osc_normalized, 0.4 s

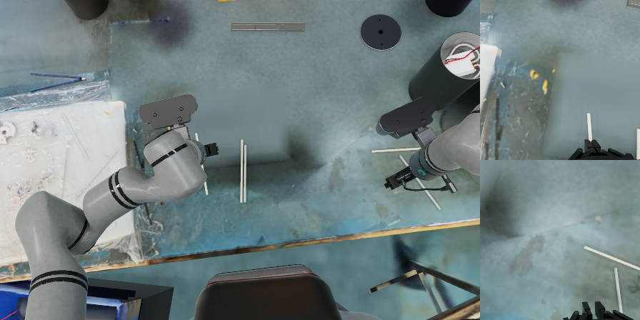R 268 -324 37, -1 0 -100, 34 -94 0, 13. L 378 94 42, 30 2 -95, 10 -100 1, 3. Camera 148 -18 840, 24 3 -97, -10 -99 -6

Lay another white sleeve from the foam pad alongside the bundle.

[-0.027, -0.184, -0.033, 0.005, 0.003, 0.076, 0.54, -0.052, -0.187, -0.031, 0.016, -0.008, -0.130, 1.00]
